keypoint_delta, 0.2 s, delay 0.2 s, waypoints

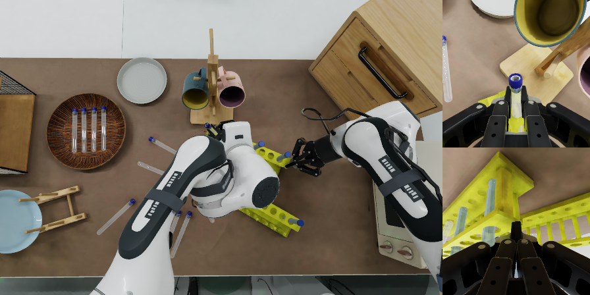R 240 793 73, -60 75 -27, 40 -1 -91, 0. L -10 755 180, -32 77 55, 68 -21 70, 14. Camera 897, 2 99 16, 100 -2 0

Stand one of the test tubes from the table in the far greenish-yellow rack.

R500515502502499493499499501 L520504499462485495480476515
